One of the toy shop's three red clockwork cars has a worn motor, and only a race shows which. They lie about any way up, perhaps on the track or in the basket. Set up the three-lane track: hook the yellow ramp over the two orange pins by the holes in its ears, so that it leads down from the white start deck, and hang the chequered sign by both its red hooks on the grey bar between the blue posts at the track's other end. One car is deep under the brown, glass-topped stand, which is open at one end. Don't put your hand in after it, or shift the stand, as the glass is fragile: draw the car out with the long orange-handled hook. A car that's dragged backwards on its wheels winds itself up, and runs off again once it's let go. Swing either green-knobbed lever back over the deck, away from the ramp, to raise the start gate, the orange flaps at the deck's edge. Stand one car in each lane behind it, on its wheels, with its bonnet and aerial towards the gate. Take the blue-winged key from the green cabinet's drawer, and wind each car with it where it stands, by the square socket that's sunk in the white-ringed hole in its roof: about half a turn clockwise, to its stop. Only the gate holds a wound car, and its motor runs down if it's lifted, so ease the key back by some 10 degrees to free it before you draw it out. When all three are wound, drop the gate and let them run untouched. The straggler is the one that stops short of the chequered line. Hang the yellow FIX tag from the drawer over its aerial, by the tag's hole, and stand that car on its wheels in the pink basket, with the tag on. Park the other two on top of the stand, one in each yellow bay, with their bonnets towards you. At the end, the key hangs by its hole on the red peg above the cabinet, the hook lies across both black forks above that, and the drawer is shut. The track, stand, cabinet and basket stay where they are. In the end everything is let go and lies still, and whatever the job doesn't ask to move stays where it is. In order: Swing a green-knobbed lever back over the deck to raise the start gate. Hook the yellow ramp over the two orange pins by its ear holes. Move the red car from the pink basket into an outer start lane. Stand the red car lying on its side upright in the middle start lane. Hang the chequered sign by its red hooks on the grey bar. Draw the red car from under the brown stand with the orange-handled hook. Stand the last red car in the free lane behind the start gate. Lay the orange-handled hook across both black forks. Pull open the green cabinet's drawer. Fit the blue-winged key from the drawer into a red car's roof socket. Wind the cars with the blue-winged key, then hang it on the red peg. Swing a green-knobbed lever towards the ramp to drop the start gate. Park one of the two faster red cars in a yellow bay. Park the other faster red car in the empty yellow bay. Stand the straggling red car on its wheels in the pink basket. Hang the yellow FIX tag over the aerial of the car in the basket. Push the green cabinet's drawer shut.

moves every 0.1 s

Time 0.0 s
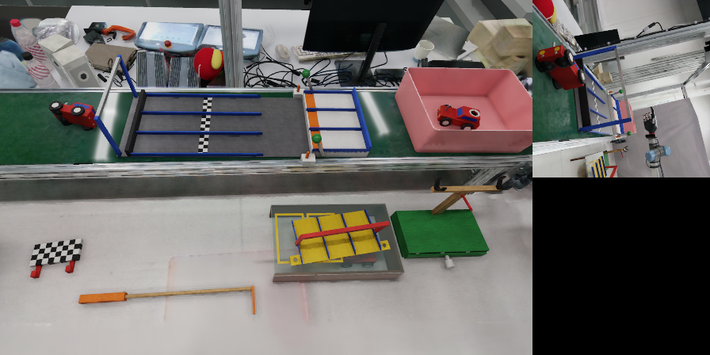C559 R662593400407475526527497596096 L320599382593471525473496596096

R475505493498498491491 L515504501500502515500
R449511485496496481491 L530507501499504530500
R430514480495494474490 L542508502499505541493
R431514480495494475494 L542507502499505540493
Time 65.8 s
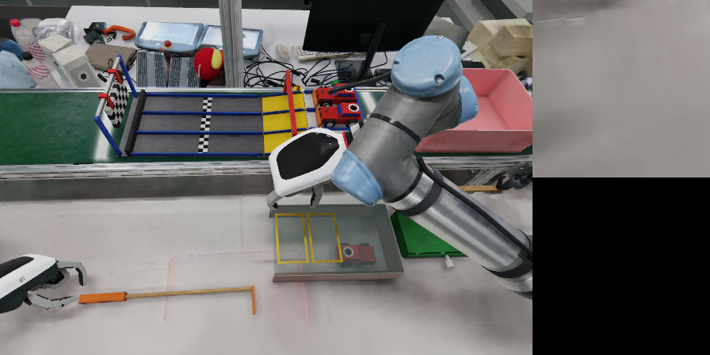C559 R521652325513596474401514503074 L395691282570569483509515599023

L498500501
hold
hold
L499520496500500501500
L499540491
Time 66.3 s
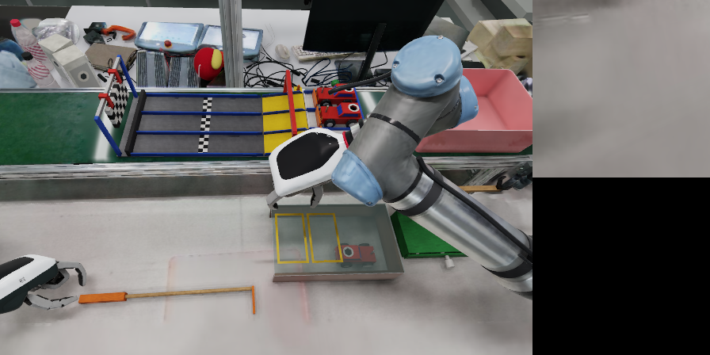C559 R521652325513596474401514503074 L394695282570570484509515599023

L501542492
L502529497
L502512500
L502506500
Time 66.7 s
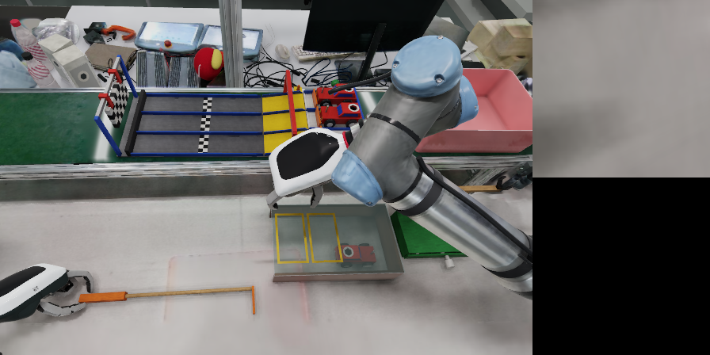C559 R521652325513596474401514503074 L394705281569570483509515599023

L502500499
hold
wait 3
L501500500500500500472
L501499500500500500472
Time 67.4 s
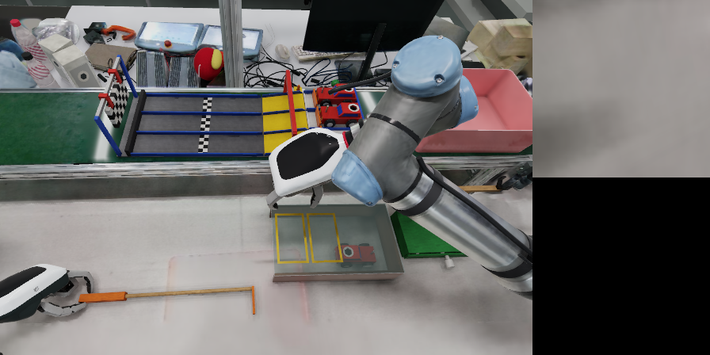C559 R521652325513596474401514503074 L394705280569570483509515599021

L501500500500500500486
L501500500500500500486
L500500500500500500486
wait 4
L501493505
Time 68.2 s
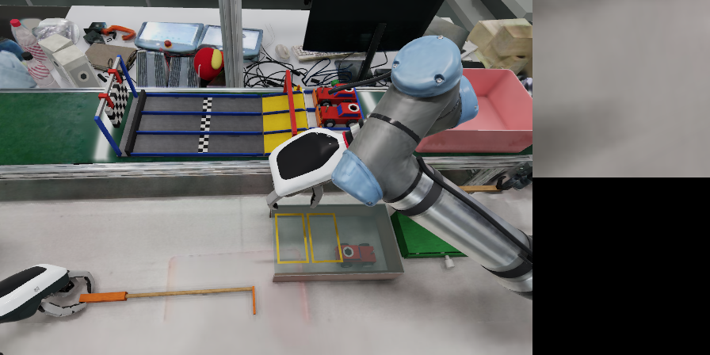C559 R521652325513596474401514503074 L394705280569570483509515599021

L501485510
L504485530500499501490
L507491546
L510495558500498501490
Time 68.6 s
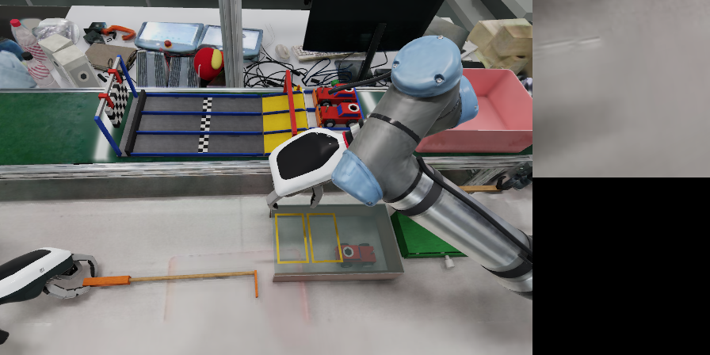C559 R521652325513596474401514503074 L396701292569571484508515599021

L509495556
L509496554500498501490
L507497553
L507501547
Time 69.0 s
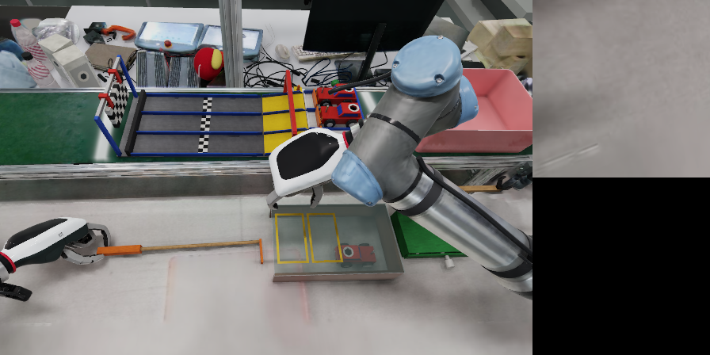C559 R521652325513596474401514503074 L399700309568571485506515599021

L506504542500499500490
L504504524
L501501510
hold
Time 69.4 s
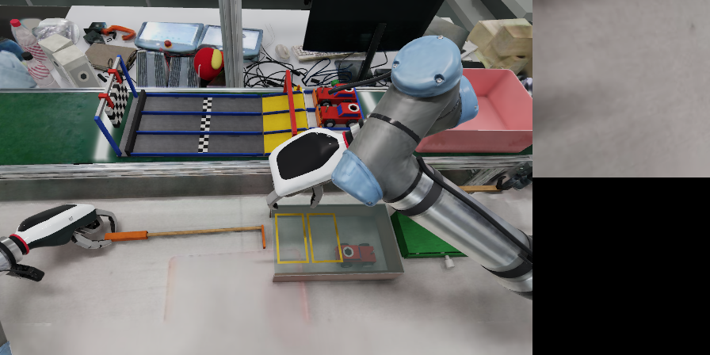C559 R521652325513596474401514503074 L400701320568571485505515599021

hold
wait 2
L516499501
L533499502500499500490
L551499502
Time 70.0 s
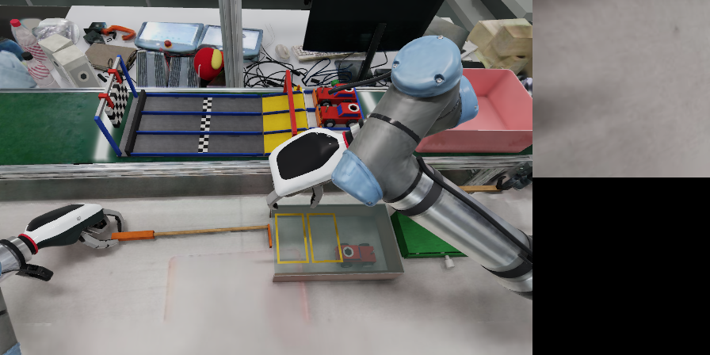C559 R521652325513596474401514503074 L407701320568572486504515599021

L555500502500499500490
L559500502
L559501503500499500490
L559500503
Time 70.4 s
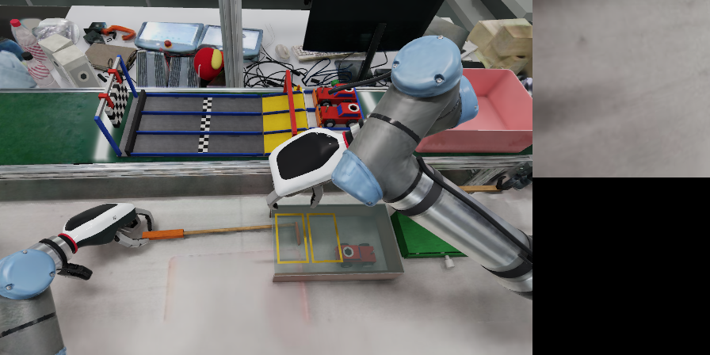C559 R521652325513596474401514503074 L428700321569571487503515599021

L559501503500499500490
L558501503
L558501503
L556500502
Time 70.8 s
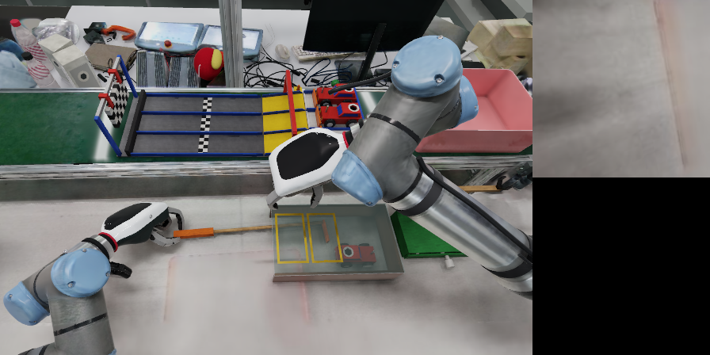C559 R521652325513596474401514503074 L449701323569572487503515599021

L555500502
L555500502
L555500503
L553500502
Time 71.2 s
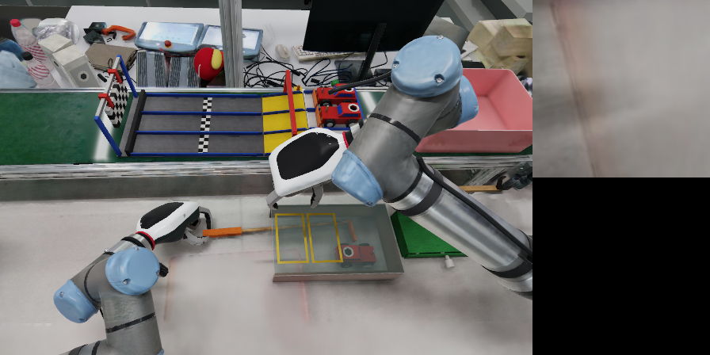C559 R521652325513596474401514503074 L469700324569572487503515599021

L550500502
L541500501
L534500501
L518500499500509500490
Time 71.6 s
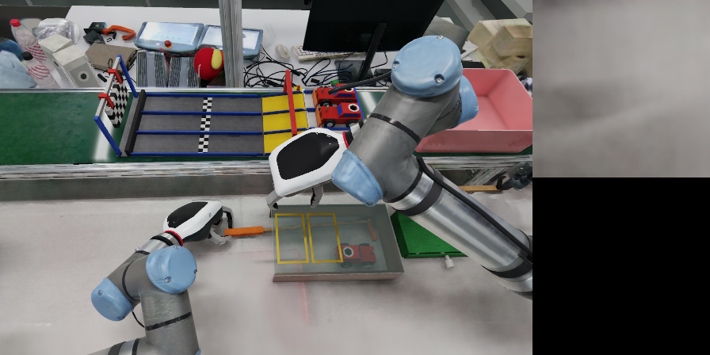C559 R521652325513596474401514503074 L483701324569571487504515599021

L508500497500517500490
L492500497500515500490
L484500497500505501490
L478500497
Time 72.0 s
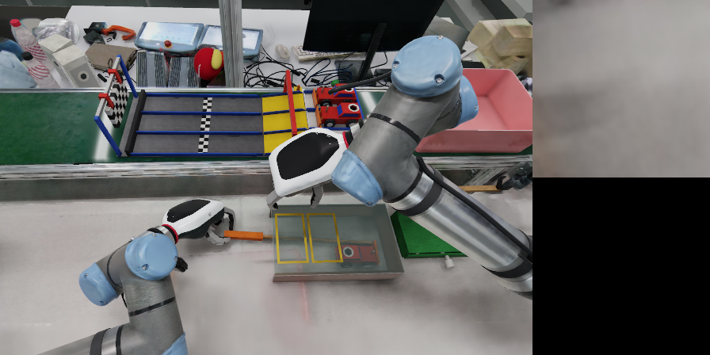C559 R521652325513596474401514503074 L481700323566572477517515597021

L476500497
L468501496
L462500495500499500490
L457500495
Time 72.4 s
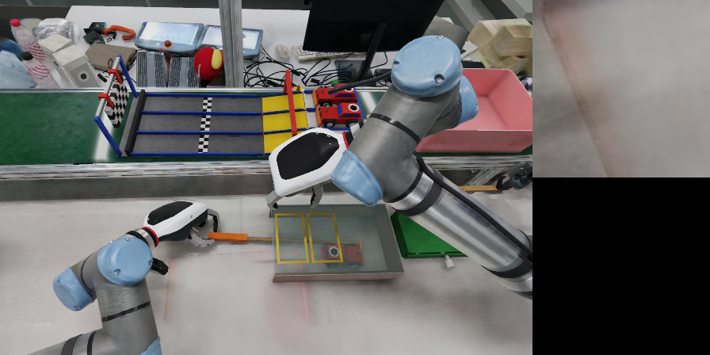C559 R521652325513596474401514503074 L471701321566572478516515597021

L457500494500498500490
L456500495
L457500494500498500490
L456500495
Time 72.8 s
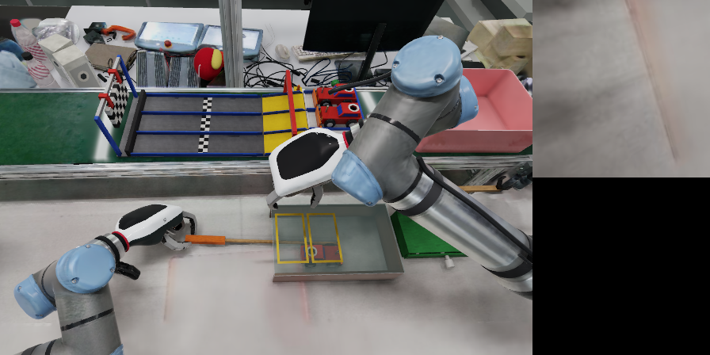C559 R521652325513596474401514503074 L455701319566572479514515598021

L456500495
L454500496500499500490
L453500496
L452500497
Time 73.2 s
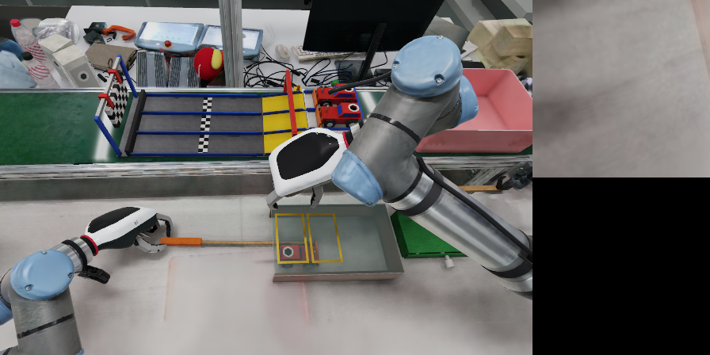C559 R521652325513596474401514503074 L436701317567572480513515598021

L451500498
L451500497
L451499497500499500490
L452499497
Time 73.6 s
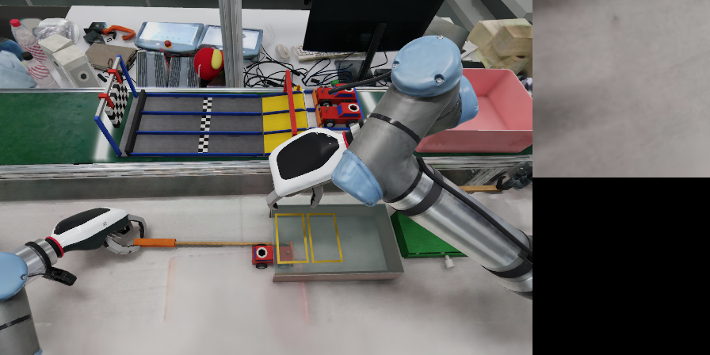C559 R521652325513596474401514503074 L419701316567572480512515598021

L452500497
L455500497
L457500497
L466499498
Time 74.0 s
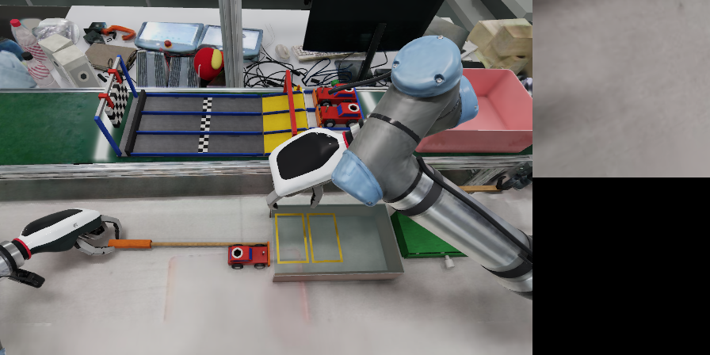C559 R521652325513596474401514503074 L402701315567572481512515598021

L471500499
L485500500
L492501500
hold
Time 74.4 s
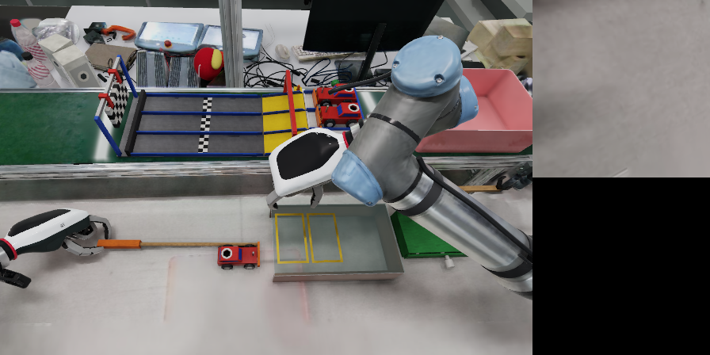C559 R521652325513596474401514503074 L397700315567572481512515598021

hold
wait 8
R480517493499500499500
R460533485498499498500
R444545479497498497500
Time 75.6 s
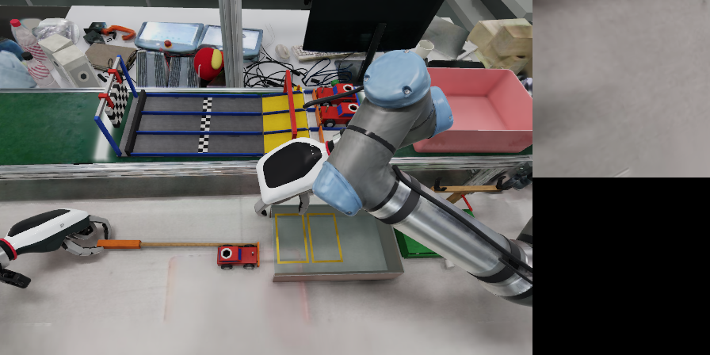C559 R512660322515595472401516502074 L397701315567572481512515598021

R444544478496498496500
R444544478496498496500
R444544478497499497500
R449545480497499497500
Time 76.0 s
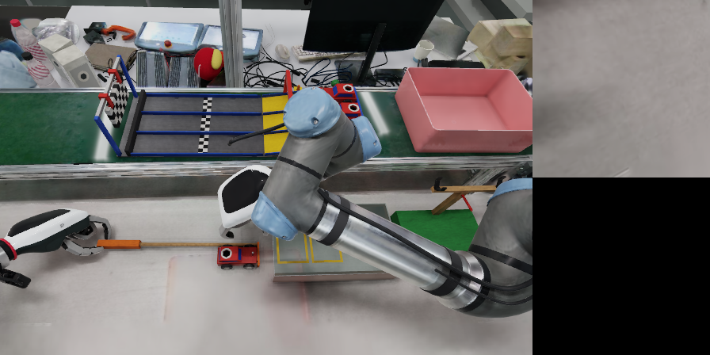C559 R492676314520593468402521500074 L397701315567572481512515598021

R453546481497499497500
R471529488498499498500
R487512494
hold
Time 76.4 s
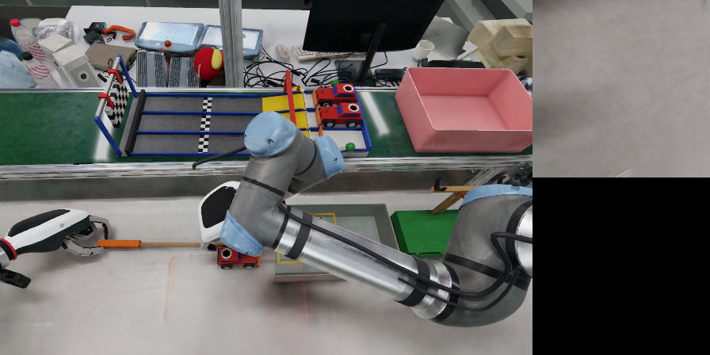C559 R482685310522592467403523499074 L397701315567572481512515598021

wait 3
R497519498500499500500
R495536498500498500500
R496539499
R499528500
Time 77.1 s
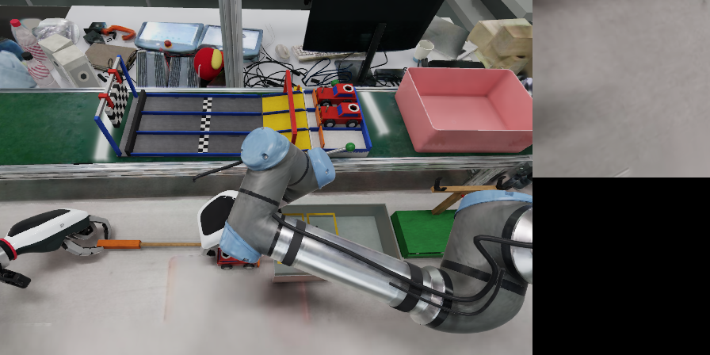C559 R481696310522592467403522497075 L397701315567572481512515598021

R501514500
R501507500
hold
hold
hold
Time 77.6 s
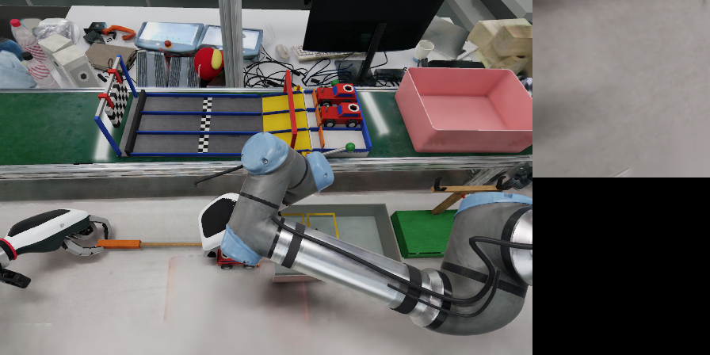C559 R481698310522592467403523497075 L397701315567572481512515598021

R500501500500500500460
R500500500500500500460
R500500500500500500460
R500500500500500500460
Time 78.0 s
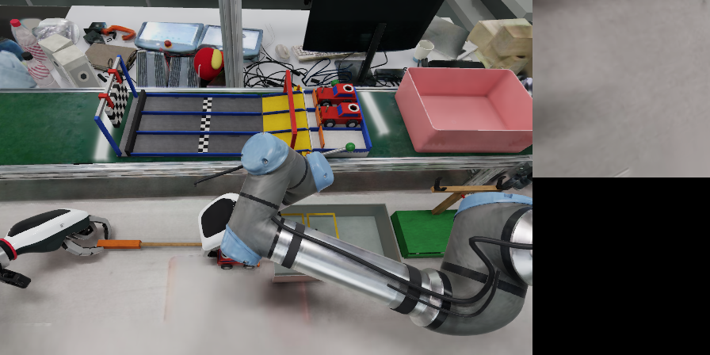C559 R481698310522592467403522497064 L397701314567572481512515598021

R500500500500500500460
hold
R499484500
R498469500
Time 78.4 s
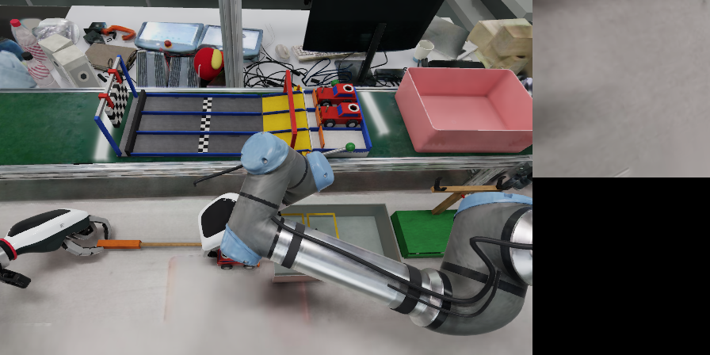C559 R481696310522592467403523497064 L397701314567572481512515598021

R505453506501505502490
R512450513503510505490
R527447521505517508490
R537447526506521509490
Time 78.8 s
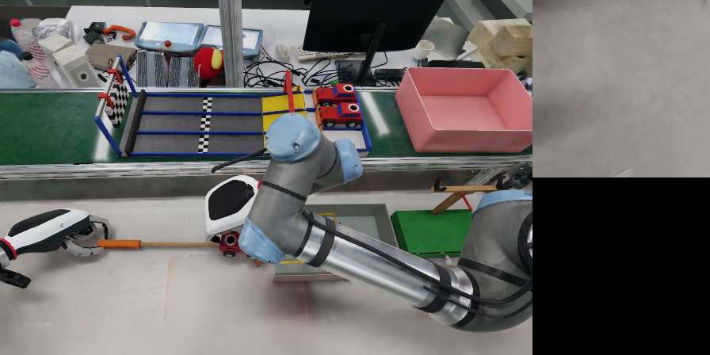C559 R487678314512594468402516511064 L397701314567572481512515598021

R543445530506524511490
R543445530506524511490
R543446530506525511490
R544447530507525511490
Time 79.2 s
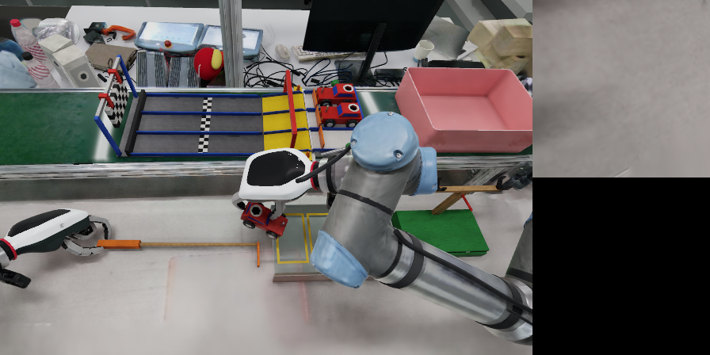C559 R502658325489596476409501542064 L397701315567572481512515598021

R546450532507527513490
R548452533507528514490
R550456534506530515490
R550459533506531515490
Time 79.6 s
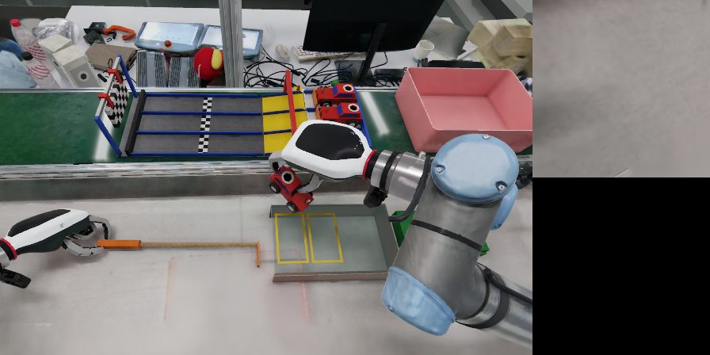C559 R520641337466594492432481571064 L397701315567572481512515598021

R551463534506532516490
R551464535507533516490
R547470532504534514490
R541475528501534513490
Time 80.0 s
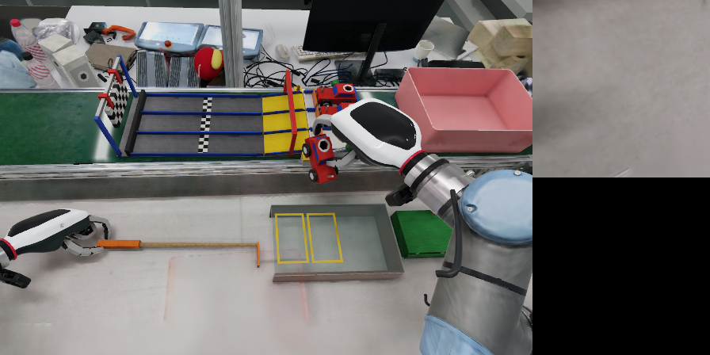C559 R538629349451586517472467590064 L397701315567572481512515598021

R532481524497534512490
R528485522496535511490
R522489519493535509490
R519491517491535509490
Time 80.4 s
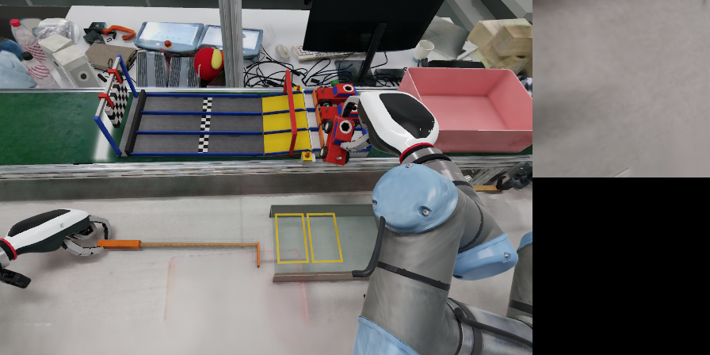C559 R548625357452581532513471595064 L397701315567572481512515598021

R510494511494522506490
R504495506498510503490
R500498501
hold
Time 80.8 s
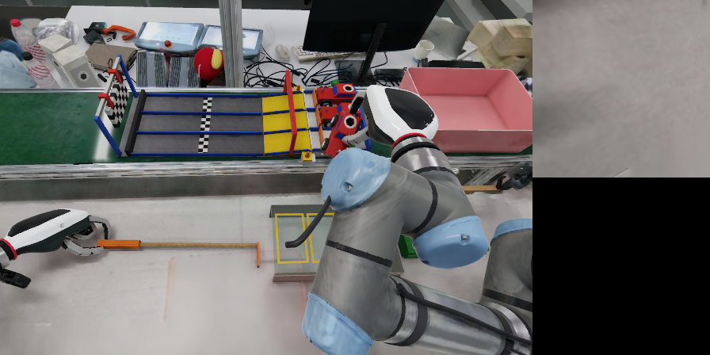C559 R551624359454581537533477592063 L397701315567572481512515598021

hold
hold
R504500505495513503490
R508501509489526505490
R511501513485535508490
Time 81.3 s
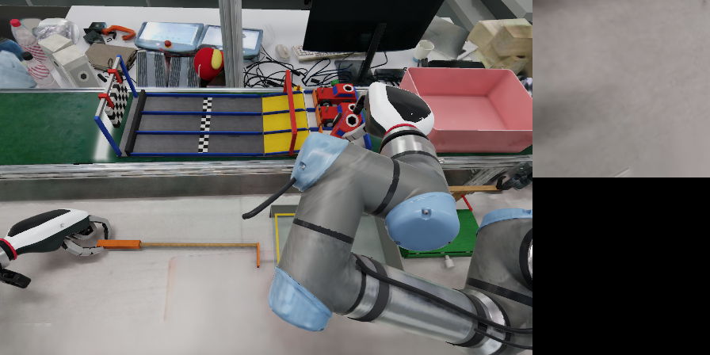C559 R553624361459583538551486585063 L397701315567572481512515598021

R511501512486535508490
R511501512486535508490
R511501512486535507490
R511501512485535508490
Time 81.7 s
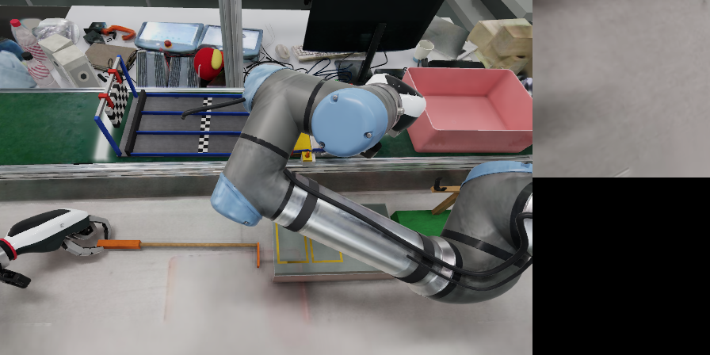C559 R557625365468587539584506554063 L397701315567572481512515598021

R511502512486534507490
R510504511487533507490
R510507511487531506490
R507518508491523505490
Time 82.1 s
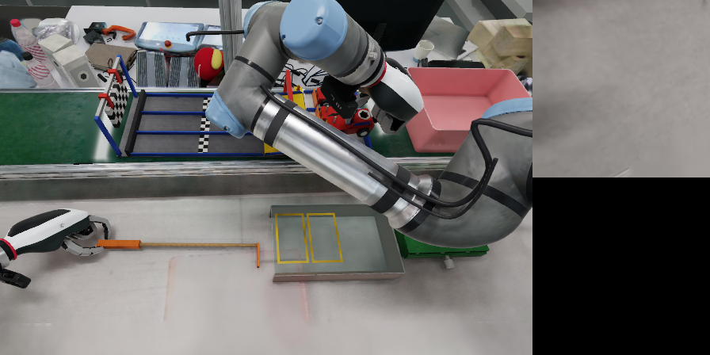C559 R561628369477591535597519514063 L397701315567572481512515598021

R504528506494515504490
R501523503498506502490
R500510501499503501490
hold
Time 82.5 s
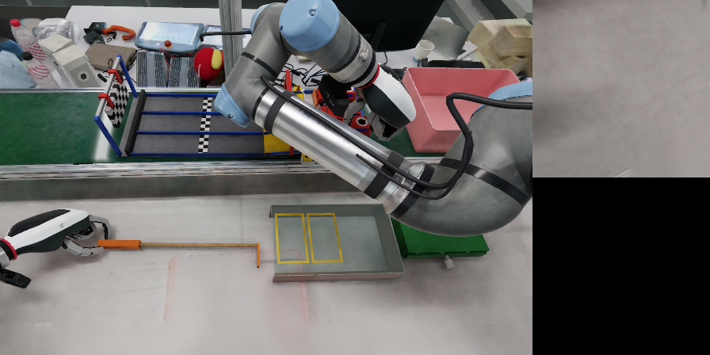C559 R561635370478591534597522504063 L397701315567572481512515598021

hold
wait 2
R500507500
R499515500
R499518500
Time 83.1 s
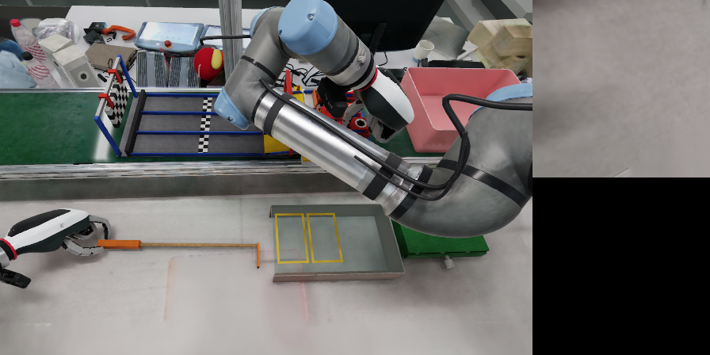C559 R561637370478591534597522504063 L397701315567572481512515598020

R500515499
R501508499
R500504499
R501502500
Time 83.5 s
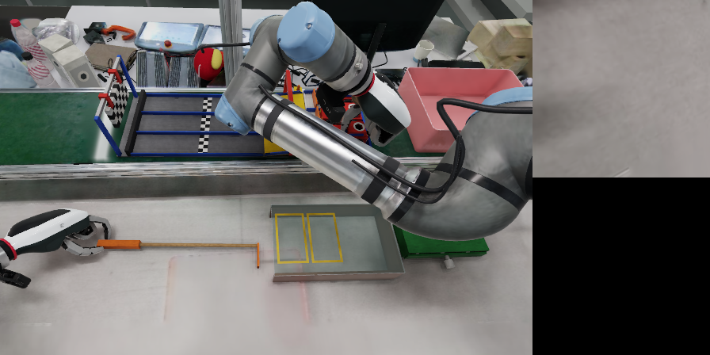C559 R561640370478591534597522504063 L397701315567572481512515598020

R500502500
R500502500
hold
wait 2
R500501500500499500517
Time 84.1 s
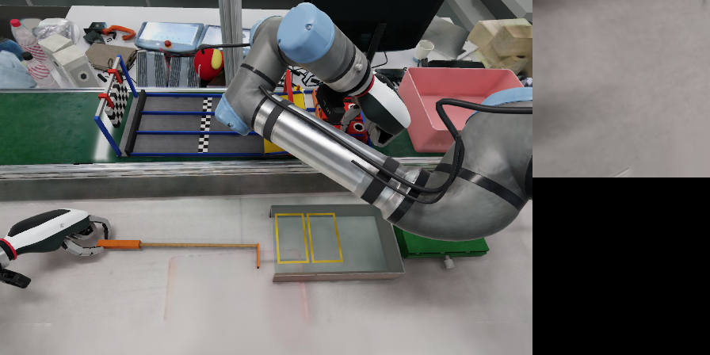C559 R561640370478591534597522504063 L397701315567572481512515598020

R500500500500499500517
R501500500500500500515
hold
hold
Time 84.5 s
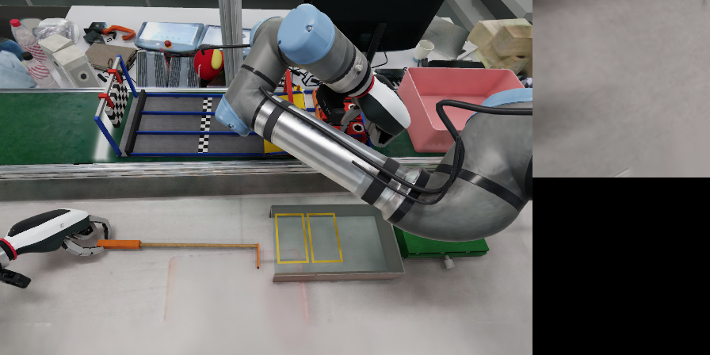C559 R561640370478591534597522504064 L397701315567572481512515598020

hold
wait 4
L501484500500499500490
L501468500
L508450502
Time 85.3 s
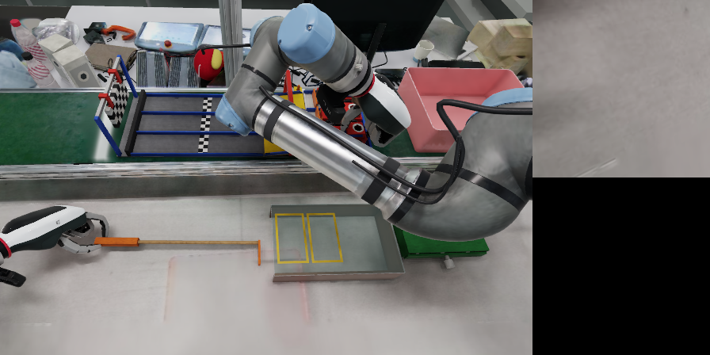C559 R561640370478591534597522504064 L397694314567572481511515598020

L513445503500500499490
R499487500 L523437505
R499475500 L527434505500500498490
R498459504500496499500 L535438507501499498490
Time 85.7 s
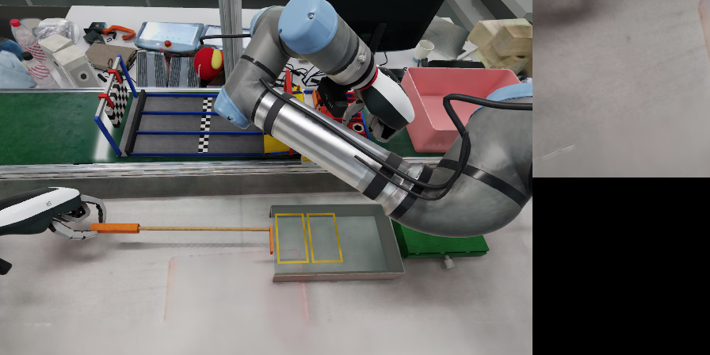C559 R561634370478591534597522505064 L405671316568571481511515598020

R498454507500493498500 L538446507501499497490
R490460512500481496500 L547458509501499497490
R483471515500472494500 L552466509500500496490
R467484499499464497500 L561479511500500496490
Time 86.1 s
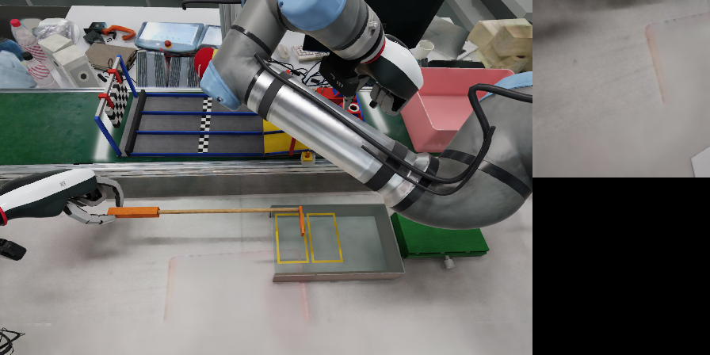C559 R557621374474593528594517529064 L423656319571568482511514598020

R458491480499463500500 L566487511500500496490
R449496461498463504500 L571496512500499496490
R447498457498463504500 L572498512500499496490
R445504455498463504496 L573500513500499496490
